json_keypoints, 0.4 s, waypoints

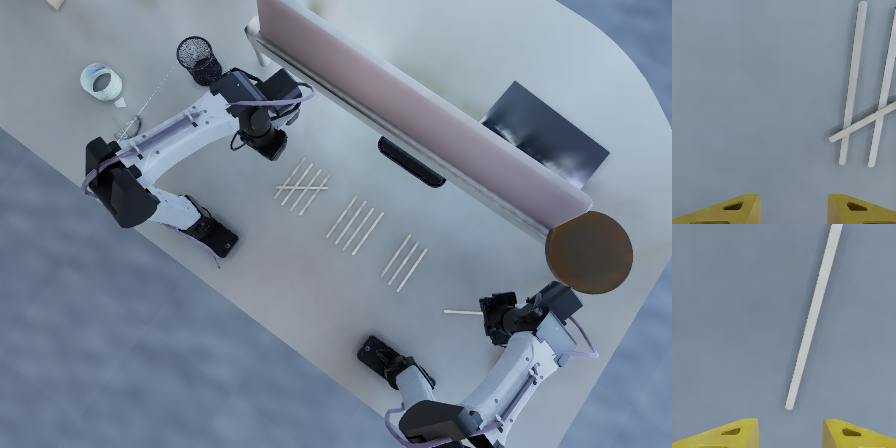R 239 -385 108, 2 0 -100, -71 -70 -1, 22. L 255 250 142, -2 0 -100, 2 -100 0, 23. Camera 124 -43 964, 9 7 -99, 58 -81 -1
{"right": {"points": [236.8, -384.9, 227.8, 253.7, -370.5, 108.0, 224.0, -399.6, 107.6]}, "left": {"points": [257.1, 249.7, 261.9, 255.2, 228.7, 141.8, 254.3, 271.6, 142.0]}}

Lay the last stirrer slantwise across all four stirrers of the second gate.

{"right": {"points": [238.5, -399.8, 228.5, 255.1, -385.8, 108.6, 221.7, -412.0, 108.5]}, "left": {"points": [249.1, 276.4, 270.5, 246.9, 254.4, 150.5, 247.4, 298.0, 150.4]}}
